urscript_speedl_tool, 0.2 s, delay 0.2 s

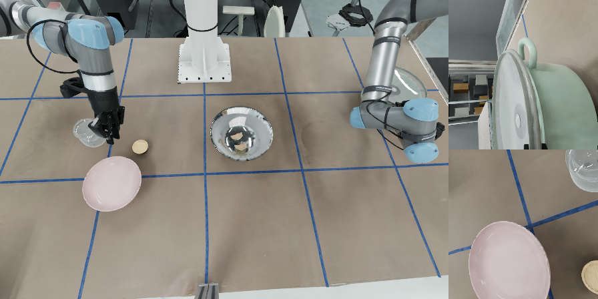R -338 606 310, -11 89 -45, 22 46 86, 30. L 747 689 524, 36 38 85, -15 93 -35, 13. Camera 807, 3 91 41, 100 -3 0

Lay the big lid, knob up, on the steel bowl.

speedl(in_tool([0.000, 0.000, 0.000, 0.00, 0.00, 0.00]), a=5) # right
rq_move(169) # right
speedl(in_tool([0.000, -0.104, -0.042, 0.00, 0.00, 0.00]), a=5) # left
rq_move(255) # left
